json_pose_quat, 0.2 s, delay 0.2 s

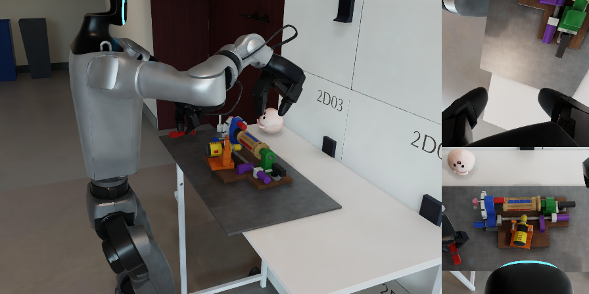R 332 -161 223, -22 -7 -97, 94 26 -23, 54, tips -18 51 129, -19 115 126, -50 44 59. L 245 226 43, -11 -10 -99, 33 -94 5, 17, tips 8 71 122, 10 95 128, 46 41 54. Camera -90 -920 514, 34 85 -40, 93 -37 1
{"right": {"position": [0.332, -0.161, 0.223], "rotation": [0.067, -0.600, -0.792, 0.096], "gripper": 0.054, "thumb": [-0.018, 0.051, 0.129], "index": [-0.019, 0.115, 0.126], "middle": [-0.050, 0.044, 0.059]}, "left": {"position": [0.245, 0.226, 0.043], "rotation": [0.038, 0.983, 0.166, -0.061], "gripper": 0.017, "thumb": [0.008, 0.071, 0.122], "index": [0.010, 0.095, 0.128], "middle": [0.046, 0.041, 0.054]}}

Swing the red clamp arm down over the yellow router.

{"right": {"gripper": 0.060, "thumb": [-0.018, 0.052, 0.129], "middle": [-0.050, 0.044, 0.058]}, "left": {"position": [0.253, 0.223, 0.051], "rotation": [0.055, 0.981, 0.177, -0.049], "gripper": 0.000, "index": [0.010, 0.096, 0.128]}}
